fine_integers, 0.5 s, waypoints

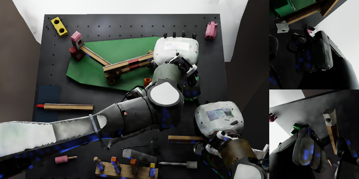R 352 -158 32, 2 64 -77, -100 7 3, 12, tips 41 90 64, 42 52 68, 23 74 2, 36 73 -13, 47 71 -29. L 482 -142 96, 0 -61 -79, 99 9 -7, 28, tips 35 -99 76, 32 -43 79, 25 -73 17, 41 -70 5, 56 -67 -8. Camera 153 -24 854, 38 1 -93, -4 -100 -3
35165,-15787,3232,-17470,18886,6734,1235,4081,8970,6400,4218,5209,6842,2264,7407,182,3589,7297,-1295,4733,7085,-2892,48170,-14233,9605,17484,19612,-6642,2819,3466,-9886,7648,3212,-4287,7866,2548,-7313,1681,4079,-6984,483,5634,-6666,-763

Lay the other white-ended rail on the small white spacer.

37091,-15287,5117,-16421,19628,6334,0,4081,8974,6401,4221,5174,6858,2267,7408,185,3587,7297,-1298,4729,7084,-2896,47372,-6105,10100,18334,19758,-6123,2733,3467,-9840,7638,3212,-4291,7865,2548,-7313,1681,4078,-6984,481,5636,-6667,-761
